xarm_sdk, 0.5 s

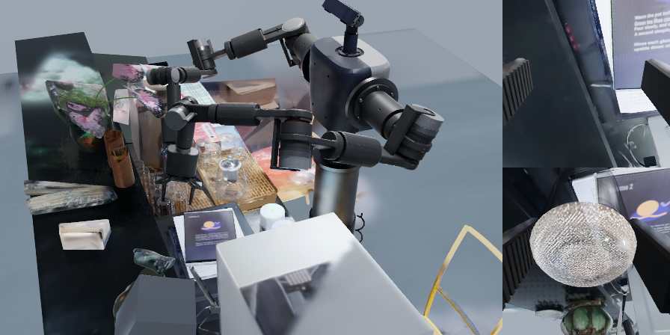R 578 -65 295, 15 51 -85, -94 34 3, 57. L 620 122 328, 16 -7 -98, -93 33 -17, 74. Camera 868 1475 1382, -28 -78 -56, -94 34 0
right.set_servo_cartesian([578.3, -64.6, 295.4, 177.6, 32.2, -111.1])
right.set_gripper_position(652)
left.set_servo_cartesian([620.3, 121.5, 327.7, -170.0, -0.6, -109.6])
left.set_gripper_position(846)

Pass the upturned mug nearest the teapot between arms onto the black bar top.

right.set_servo_cartesian([578.3, -64.7, 295.3, 177.7, 32.2, -111.1])
right.set_gripper_position(466)
left.set_servo_cartesian([583.2, 31.8, 288.9, -163.1, -25.7, -107.3])
